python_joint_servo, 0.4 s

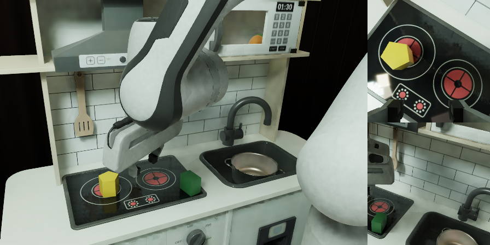R joints 20 -13 10 -165 3 159 39, 331 176 73, 12 4 -99, 53 -84 3, 47. Camera -196 347 397, 83 -40 -39, -42 -91 4
arm.servo_j([0.343, -0.234, 0.168, -2.882, 0.051, 2.777, 0.681])
arm.gripper.move(0.047)

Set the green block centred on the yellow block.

arm.servo_j([0.276, -0.353, 0.115, -2.976, 0.086, 2.710, 0.738])
arm.gripper.move(0.048)
